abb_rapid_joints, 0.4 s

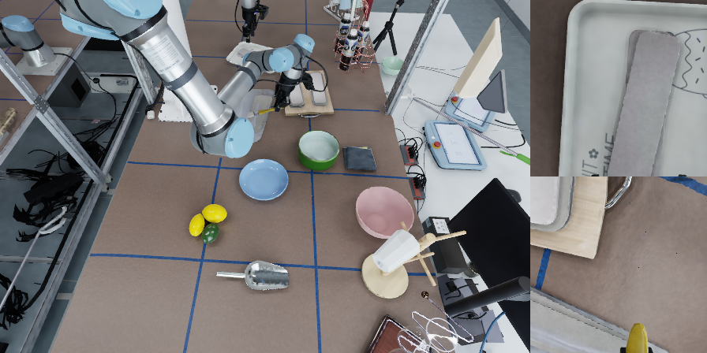R joints 38 -44 88 -112 126 33, 435 -132 112, -30 -9 -95, 31 -95 0, 17. L joints -29 -77 -126 -110 -109 -53, 272 424 110, 0 0 -100, -29 -96 0, 68. Camera 431 -1119 1007, -3 56 -83, 100 5 0
T_ROB_R: MoveAbsJ [38.4,-44.4,88.4,-112.0,126.1,33.4], vmax, fine, tool0;
T_ROB_R: g_MoveTo 17.3;
T_ROB_L: MoveAbsJ [-28.6,-77.2,-125.8,-109.7,-109.1,-52.8], vmax, fine, tool0;
T_ROB_L: g_MoveTo 67.7;

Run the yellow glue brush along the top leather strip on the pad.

T_ROB_R: MoveAbsJ [47.9,-64.7,99.0,-105.7,135.3,44.8], vmax, fine, tool0;
T_ROB_R: g_MoveTo 6.1;
T_ROB_L: MoveAbsJ [-28.4,-85.6,-113.9,-113.2,-108.8,-40.7], vmax, fine, tool0;
T_ROB_L: g_MoveTo 67.6;
